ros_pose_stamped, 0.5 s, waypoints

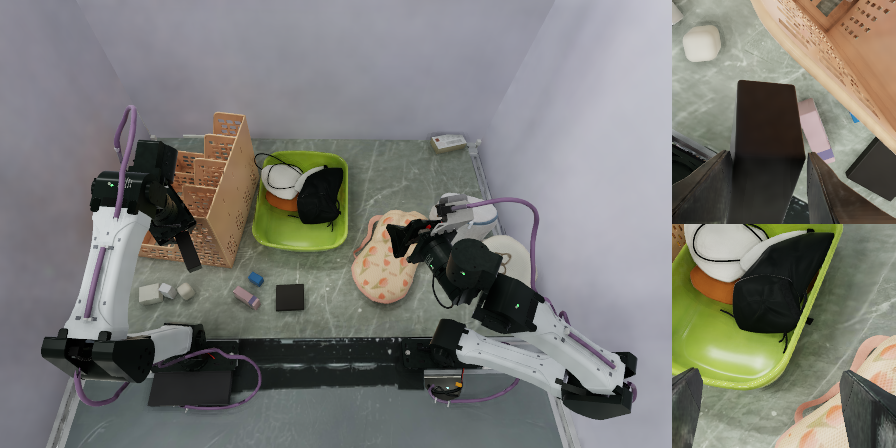R 190 -169 331, 93 36 -13, 32 -92 -22, 60. L 209 307 263, 36 21 -91, 59 -80 5, 33. Camera -188 1 957, 52 -4 -85, -2 -100 4
right_pose: {position: {x: 0.1898, y: -0.1692, z: 0.3314}, orientation: {x: -0.749, y: -0.054, z: -0.632, w: 0.193}}
right_gripper: {position: 0.0602}
left_pose: {position: {x: 0.2085, y: 0.3068, z: 0.2633}, orientation: {x: -0.926, y: -0.310, z: -0.210, w: 0.043}}
left_gripper: {position: 0.0330}

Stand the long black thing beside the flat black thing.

right_pose: {position: {x: 0.1256, y: -0.0442, z: 0.1846}, orientation: {x: -0.851, y: -0.085, z: -0.509, w: 0.097}}
right_gripper: {position: 0.0604}
left_pose: {position: {x: 0.2018, y: 0.1222, z: 0.1900}, orientation: {x: -0.970, y: -0.207, z: -0.126, w: -0.003}}
left_gripper: {position: 0.0000}
